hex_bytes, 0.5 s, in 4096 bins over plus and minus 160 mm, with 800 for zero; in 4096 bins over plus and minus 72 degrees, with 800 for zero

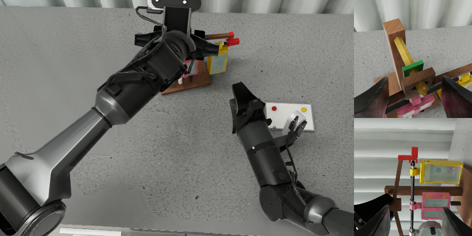R 100 575 345, -28 0 96, 1 100 0, 50. L -12 514 452, 13 63 76, 98 1 -18, 52. Camera 715, -4 88 47, 100 4 0

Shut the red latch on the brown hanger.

80080080080080080080D6DD8085CA8008008007A0
